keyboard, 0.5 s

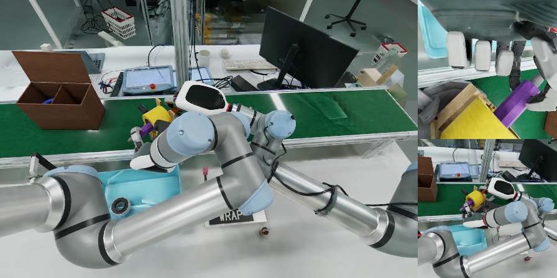R -91 548 490, -71 70 8, -54 -62 57, 23, tips 27 93 188, 30 133 192, 32 113 125, 3 132 142, -23 143 118. L -196 546 377, -56 8 82, 6 100 -6, 26, tips -19 98 192, -22 138 198, -19 114 125, -3 124 104, 16 127 84. Camera 818, 5 83 56, 100 -6 0

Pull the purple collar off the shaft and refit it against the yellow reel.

R> x23 L> d2 r1 w2 x26
